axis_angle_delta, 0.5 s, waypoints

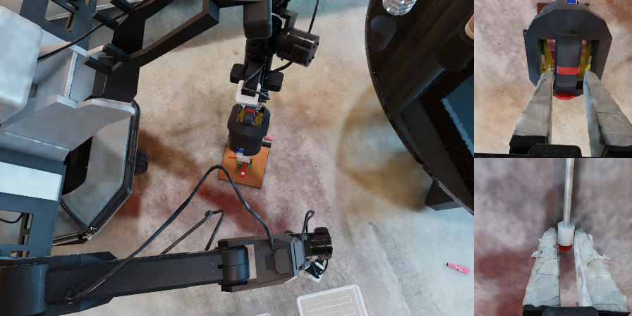R 431 -262 14, 6 -3 -100, -50 -87 0, 12. L 331 59 331, -7 -32 -94, -97 23 0, 29. Camera 298 -308 987, 0 33 -94, 100 0 0

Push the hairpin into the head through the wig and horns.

right position: 0.5 0.8 2.4; rotation: 0.35 -0.17 0.92 3.6; gripper: 0.0
left position: 0.0 0.0 0.0; gripper: 2.8
